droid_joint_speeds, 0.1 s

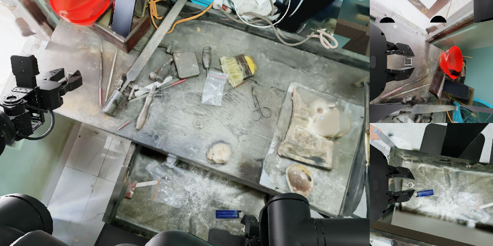R joints -73 -34 130 -133 -67 64 -24, 135 -145 -69, 0 1 -100, 96 27 0, 37. L joints 61 49 31 -120 70 19 22, 316 502 19, 64 20 -74, 30 -96 0, 40. Camera 158 56 828, 21 10 -97, 43 -90 0

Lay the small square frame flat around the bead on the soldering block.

[0.00, 0.00, 0.00, 0.00, 0.00, 0.00, 0.00, 0.66, -0.04, 0.01, -0.05, 0.04, -0.02, -0.02, -0.01, 0.62]
